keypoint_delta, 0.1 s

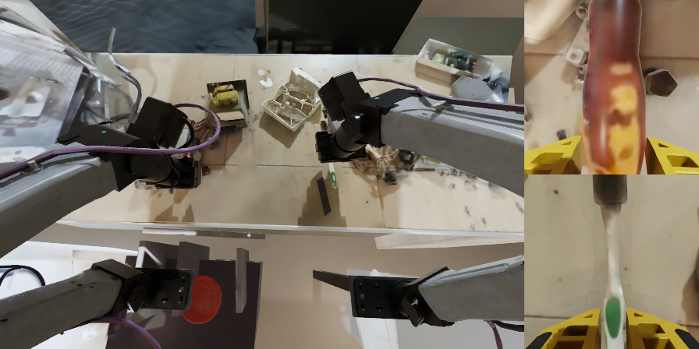R 161 511 252, -1 97 23, 100 -1 5, 12. L -193 494 186, 0 97 24, 100 0 -2, 35. Camera 548, -2 93 36, 100 2 0

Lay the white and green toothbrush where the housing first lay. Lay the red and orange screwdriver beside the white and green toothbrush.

R501479497512499502489500501 L500489498465500502535500501
